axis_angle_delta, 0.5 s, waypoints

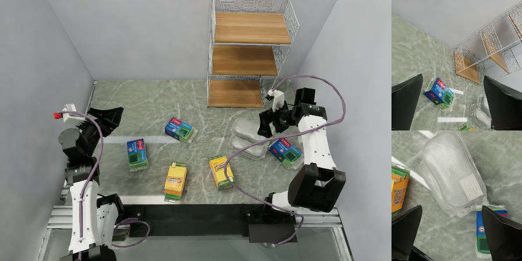R 313 -301 193, 48 44 -76, 57 -81 -12, 85. L 294 290 310, 99 -16 -2, -9 -67 73, 85. Camera -170 0 974, 51 -1 -86, 0 -100 1

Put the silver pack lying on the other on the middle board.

right position: 1.2 -3.3 -2.7; rotation: -0.26 0.01 0.97 46.0
left position: 0.1 0.5 0.1; rotation: 0.08 -0.18 0.98 0.8
